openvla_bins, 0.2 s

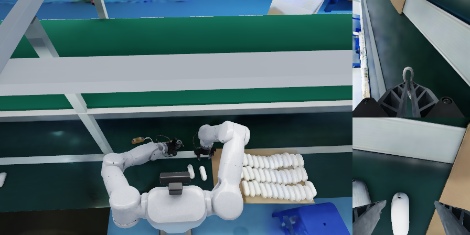R 188 278 1406, 4 72 70, 98 -15 10, 59. L 35 186 1481, 75 -10 65, -35 78 52, 3. Camera 1390, 0 -55 -83

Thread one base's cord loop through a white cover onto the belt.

125 129 129 128 128 128 186 127 128 126 124 142 122 0
